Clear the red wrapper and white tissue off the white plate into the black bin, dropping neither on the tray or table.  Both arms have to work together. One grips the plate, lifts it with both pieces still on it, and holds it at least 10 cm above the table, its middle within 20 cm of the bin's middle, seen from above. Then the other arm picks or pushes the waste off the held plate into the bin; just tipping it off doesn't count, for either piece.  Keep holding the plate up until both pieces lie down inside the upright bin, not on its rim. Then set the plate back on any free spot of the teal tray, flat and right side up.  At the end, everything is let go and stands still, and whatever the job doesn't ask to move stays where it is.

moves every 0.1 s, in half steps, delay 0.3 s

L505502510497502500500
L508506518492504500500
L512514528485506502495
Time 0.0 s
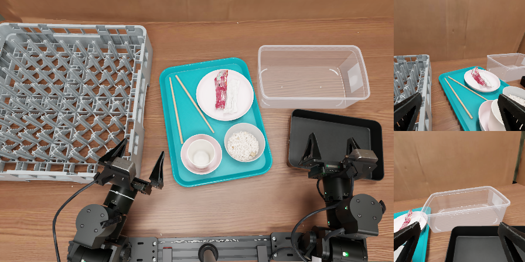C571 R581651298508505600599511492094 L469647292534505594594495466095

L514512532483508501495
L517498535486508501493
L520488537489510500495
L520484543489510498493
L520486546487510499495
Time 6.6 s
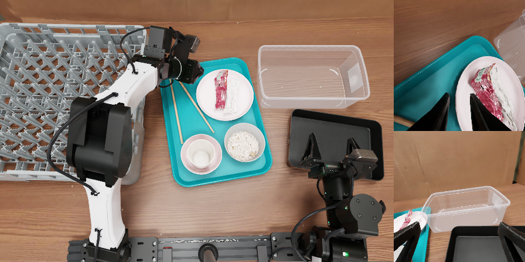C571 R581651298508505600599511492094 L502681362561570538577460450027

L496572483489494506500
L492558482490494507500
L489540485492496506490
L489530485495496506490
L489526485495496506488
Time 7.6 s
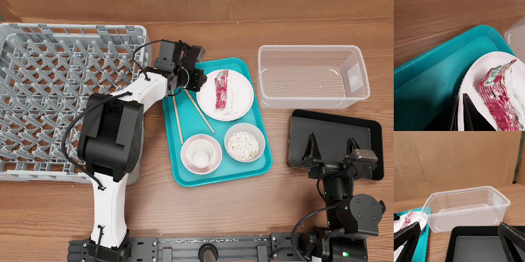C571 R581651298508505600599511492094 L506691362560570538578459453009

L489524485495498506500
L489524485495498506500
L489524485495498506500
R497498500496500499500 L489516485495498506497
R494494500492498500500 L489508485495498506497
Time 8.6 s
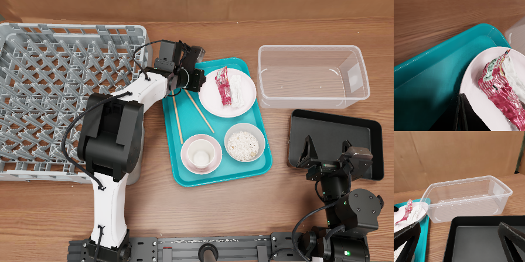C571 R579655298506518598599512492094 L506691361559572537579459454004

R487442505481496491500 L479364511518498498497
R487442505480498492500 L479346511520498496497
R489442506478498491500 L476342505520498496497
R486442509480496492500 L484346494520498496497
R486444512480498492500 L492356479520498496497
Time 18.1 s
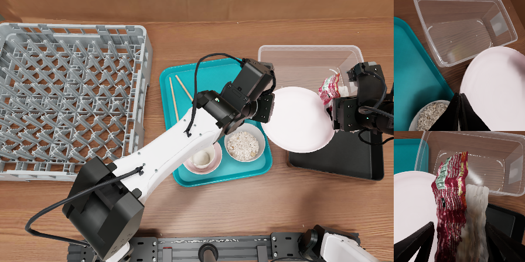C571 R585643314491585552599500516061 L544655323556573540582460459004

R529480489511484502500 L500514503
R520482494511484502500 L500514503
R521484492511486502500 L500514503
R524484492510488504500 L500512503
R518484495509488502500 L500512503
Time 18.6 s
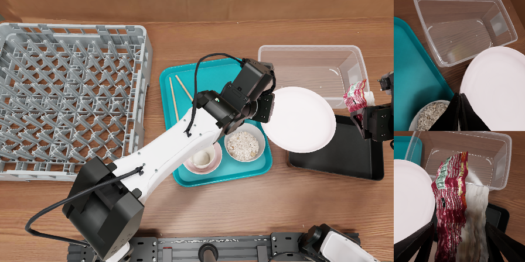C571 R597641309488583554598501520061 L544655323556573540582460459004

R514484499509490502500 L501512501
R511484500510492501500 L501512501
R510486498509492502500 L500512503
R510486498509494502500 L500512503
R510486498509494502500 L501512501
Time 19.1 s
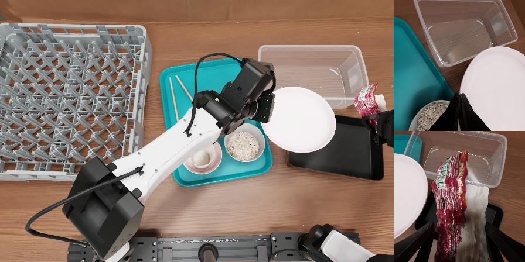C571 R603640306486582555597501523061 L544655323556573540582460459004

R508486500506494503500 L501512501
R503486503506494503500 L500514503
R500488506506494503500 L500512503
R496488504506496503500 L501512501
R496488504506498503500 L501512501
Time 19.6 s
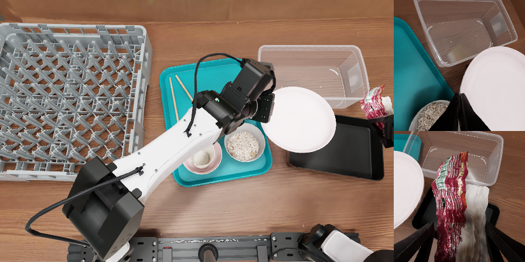C571 R606640305485582556597501524061 L544655323556573540582460459004

R496490504506498503500 L500512503
R496490504506498503500 L500512503
R496490504506498503500 L501512501
R496490504506498503500 L501512501
R496490504507498504500 L500512503
R497490503506498503500 L500512503
R499492501 L501510501
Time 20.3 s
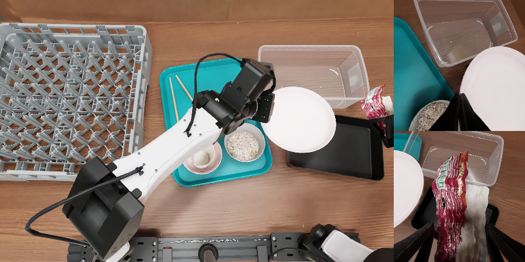C571 R606640305485582556597501525061 L544655323556573540582460459004

R500492503 L501508501
R500494503 L501508501
R500494503 L501506501
R501494501
R501494501
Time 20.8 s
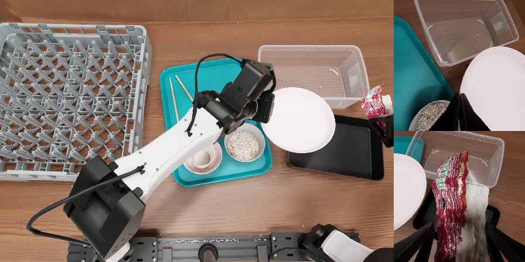C571 R605639305483581557597501526061 L544656323555573540582460459004

R500494503
R500494503
R500494503
R500494503
R500494503
R500494503
R501494501
R500496500
hold
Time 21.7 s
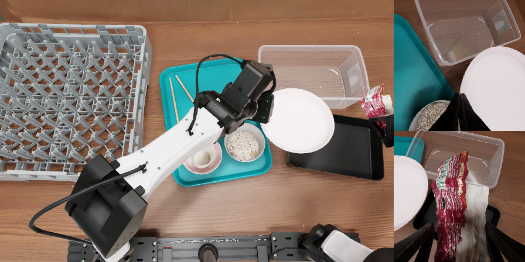C571 R605639306483580557596502526061 L544657323555574539582460459004

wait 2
R501522499
R501544499
R494576492
R489598485493500505500
R488600483493500505500
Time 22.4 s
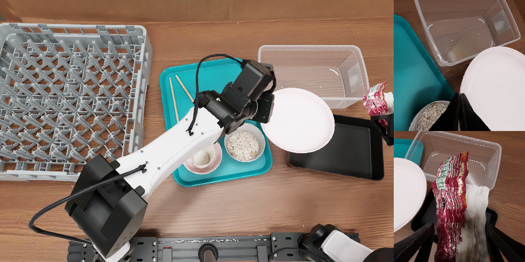C571 R606639307484579559596499526061 L544657323555574539582460459004

R485600484493500505500
R485600484493502505500
R485600484493502505500
R485604481492502506500
R485608481490502507500
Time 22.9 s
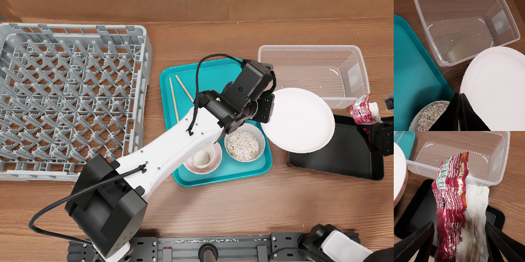C571 R607655307485578560596498527061 L544657323555573539582460459004

R484614479489502509500
R482614478488502510500
R479614478488502510500
R479590478489502509500
R479580475486502509500
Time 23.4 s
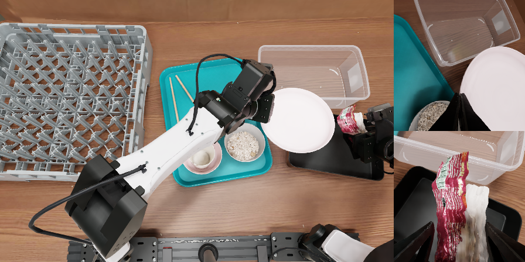C571 R607672307486577562596496527061 L544657323555573539582460459004

R484572479490502507500
R484570479490504507500
R479564475488504508500
R481546477488502508500
R484534479489504506500
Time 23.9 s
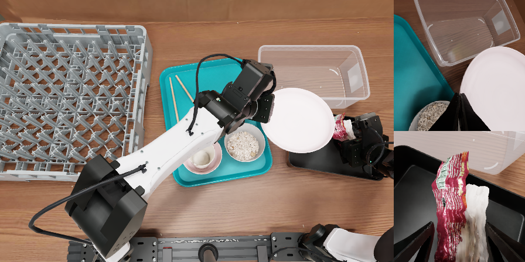C571 R607685307485577562596497527061 L544657323555573539582460459004

R484528479490504505520
R486526479490504505520
R485528478489504506511
R486526479490504505500
R486526479489504506500
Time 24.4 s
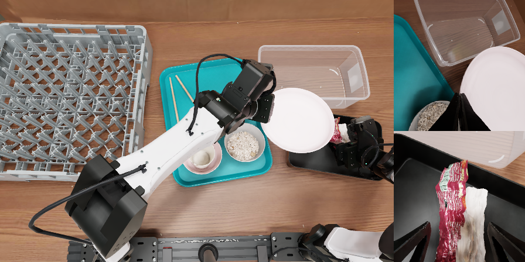C571 R607689307485578561596497527074 L544657323555573539582460459004

R485526478489504506500
R486518479490504505500
R486510479490504505500
R486488479490504505500
R489462482493504505500
R501432490
R508414497
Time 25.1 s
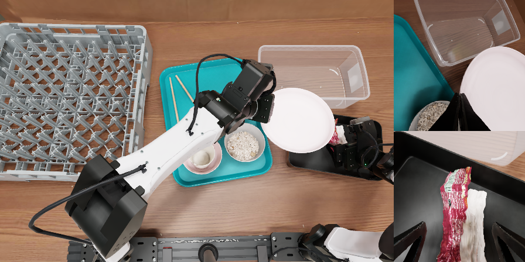C571 R606689306483579559596500527080 L544657323555573539582460459004

R510424495503502494500
R510424493 L489500506503502500497
R507424487 L478498512
R507442493 L479500508
R506456497504498496500 L453500519
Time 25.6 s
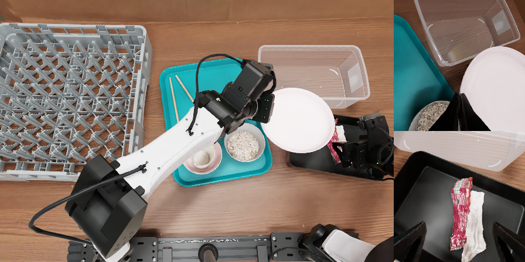C571 R605676303482580557597503526080 L544657323555573540582460459004

R500472494 L433498525501506501497
R500478494 L433500522503506503497
R501482499 L426498519504508501497
R499490499 L427492511504512501497
R499494499 L419484517506514500497
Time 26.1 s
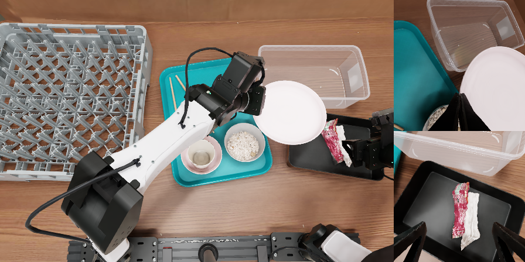C571 R606667301483580557597502526080 L538657329554573542583461460004

R497496497 L435478511507512498497
R497496497 L437480507504514498497
R497496497 L434484504504514498497
R497496497 L423484513504514498497
R497496497 L438482508506512500497
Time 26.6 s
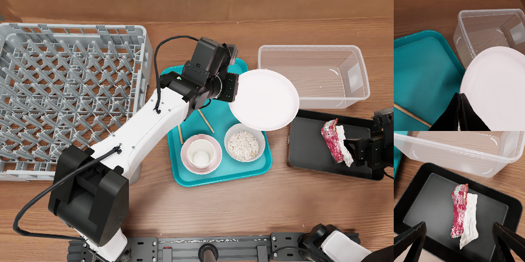C571 R606665302483580557596502526080 L523657338553573543583462460004

R497496497 L445488512507514498497
L450490522508514497497
L442498533506514497497
L451520544504512498497
L466544545501512499497
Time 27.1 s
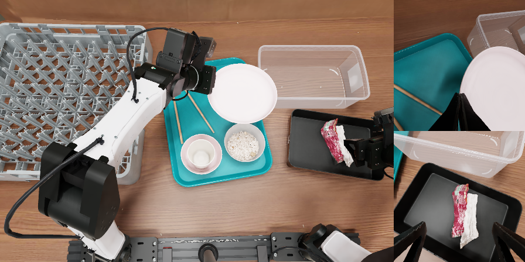C571 R606665301483580558596501526080 L510658344554573542583463458004

L476558541501512499497
L489564536501512499497
L494566533503510497497
L503568530503508497497
L511576518500508497497
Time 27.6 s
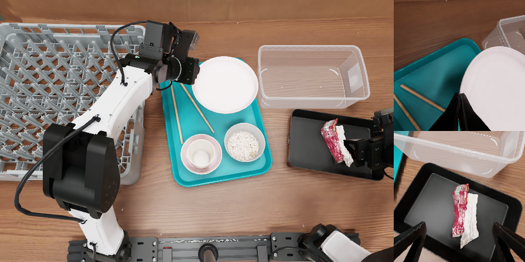C571 R606665301483580558596501526080 L500665354554573542582464456004

L515580511500506497497
L516572504500506497497
L521576489496506499497
L522588479493506499497
L520588472490506499497
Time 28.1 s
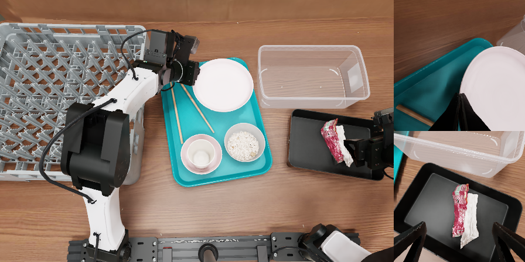C571 R606665301483580558596501526080 L501679362555571544582465454004

L517586464487506502497
L511568467489504500497
L507550471492504500497
L505538472492504500497
L504536469489504500497
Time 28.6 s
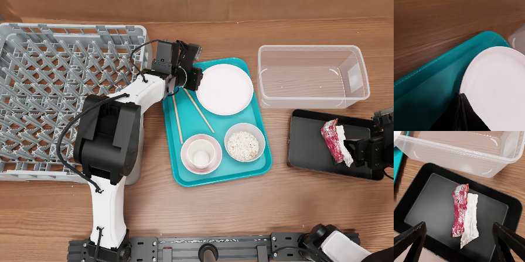C571 R606665301483580558596501526080 L503690364556570545581465452004

L504536469489504500523
L504534469489504500523
L504534469489504500515
L504534469490504502500
L504534469490504502500
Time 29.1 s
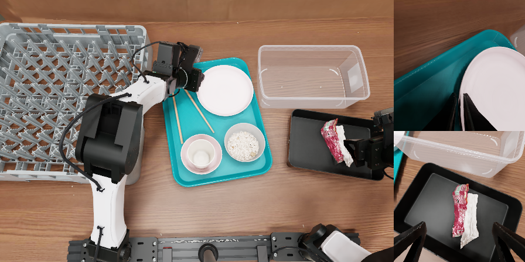C571 R606665301483580558596501526080 L504691364556569545581465452018

L504534469490504502500
L502528469490504502500
L497520468489504500500
L490494472492504500500
L483470471494504500500
L479440467499504499510
L474410463501504499510
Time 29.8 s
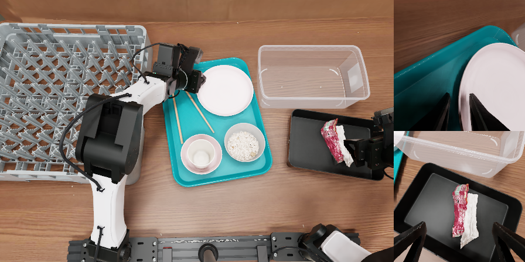C571 R606665301483580558596501526080 L504693362556571543581465453026

L473406473506504497505
L473402470508502497530
L474412454507504498530
L476418443504504498513
L481432458504504498500
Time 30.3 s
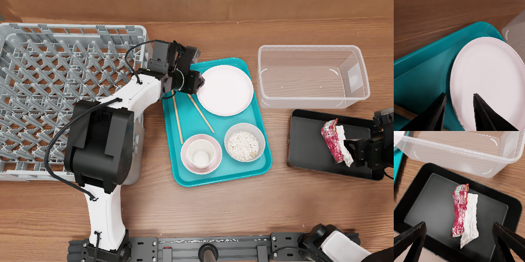C571 R606665301483580558596501526080 L501684357556572540581463454043

L482438464504504498530
L482450464504504498530
L480454463503502500514
L483454465
L485456469
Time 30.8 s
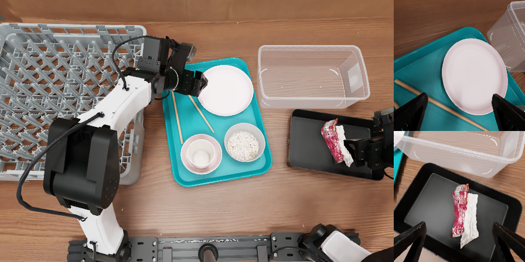C571 R606665301483580558596501526080 L499673350556572540580463454087

L485464472
L485470475
L485472475
L485472475
L485470475
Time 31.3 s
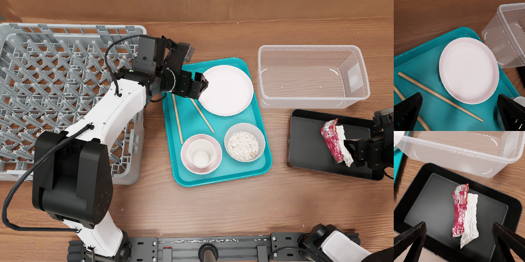C571 R606665301483580558596501526080 L498667346557572540580463454093

L485474478
L487478482
L487484482
L487486485
L487486485
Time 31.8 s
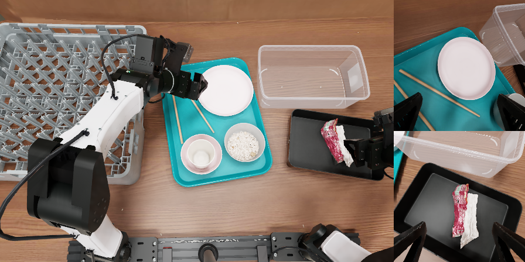C571 R606665301483580558596501526080 L497664344557572541580463454093

L487486485
L487486485
L488486483
L488486483
L487486485
L488484486
L488484486
L489484485
L488484486
L488484486
L488484486
L489484485
L488484486
L491486489
L494490489
L494492489
L494492489
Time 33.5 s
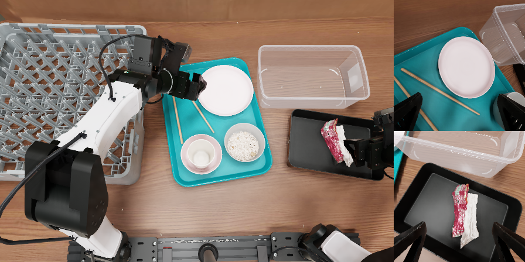C571 R606665301483580558596501526080 L496664344556572541581463454093

L494492489
L494492489
L494492492
L497494494
hold
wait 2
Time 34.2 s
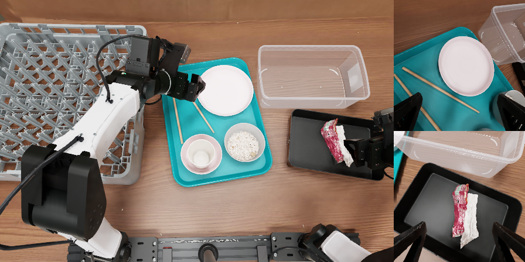C571 R606665301483580558596501526080 L496663343557571541580463453093

hold
hold
hold
hold
hold
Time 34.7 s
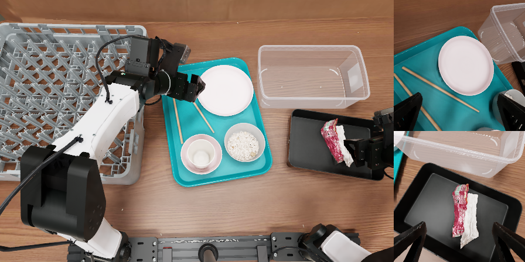C571 R606665301483580558596501526080 L496663342557571541580463453093

hold
hold
hold
hold
hold
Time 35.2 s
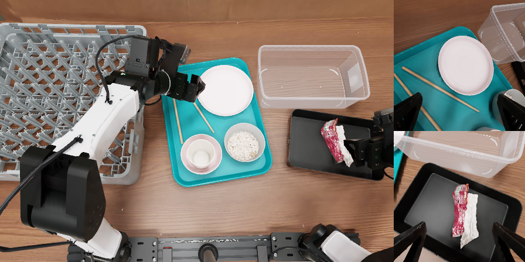C571 R606665301483580558596501526080 L496663342557571541580463453093

hold
hold
hold
hold
hold
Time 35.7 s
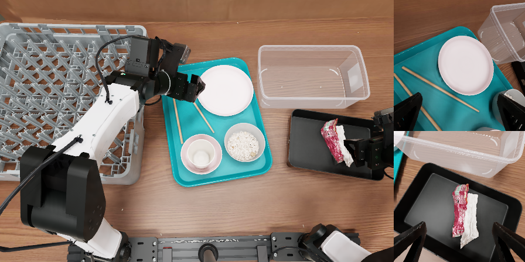C571 R606665301483580558596501526080 L496663342557571541580463453093

done
